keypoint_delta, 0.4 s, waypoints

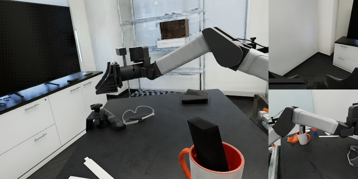R -158 177 650, -97 2 -23, -23 3 97, 74. Camera 338, -3 28 96, 99 12 0

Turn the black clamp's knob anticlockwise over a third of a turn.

R500498500499501504501498496
